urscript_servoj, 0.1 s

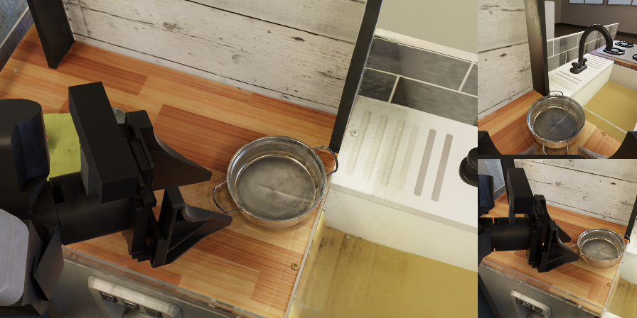R joints 20 92 10 49 66 30, 272 -55 36, 63 -74 -22, -76 -65 2, 50. Camera 15 -171 596, 48 16 -86, 32 -95 0
servoj([0.3532, 1.6075, 0.1696, 0.8503, 1.1512, 0.5225])
rq_move(82)

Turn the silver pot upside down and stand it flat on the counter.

servoj([0.3160, 1.6845, 0.1747, 0.9591, 1.1038, 0.4904])
rq_move(81)
